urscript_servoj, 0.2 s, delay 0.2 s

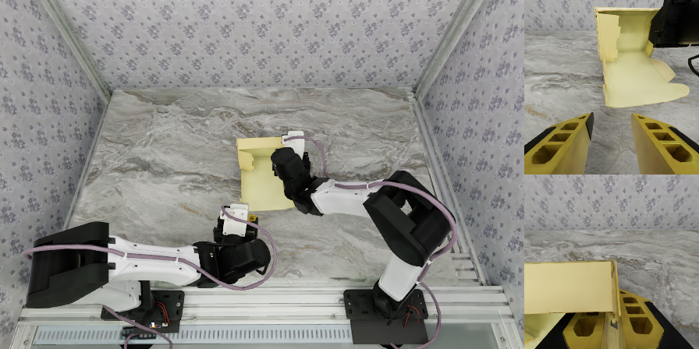R joints 42 102 49 23 36 20, 402 -74 110, 91 3 -41, 3 -100 -1, 5. L joints -78 84 31 0 -57 -50, 205 60 89, 89 -11 -44, -11 -99 2, 43. Camera -112 -3 855, 50 1 -86, 0 -100 -1
servoj([0.7356, 1.7831, 0.8603, 0.3933, 0.6329, 0.3466]) # right
rq_move(241) # right
servoj([-1.3567, 1.4720, 0.5419, -0.0078, -0.9960, -0.8733]) # left
rq_move(136) # left

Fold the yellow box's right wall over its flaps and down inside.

rq_move(255) # right
servoj([-1.3534, 1.4963, 0.5639, -0.0365, -1.0493, -0.8871]) # left
rq_move(140) # left
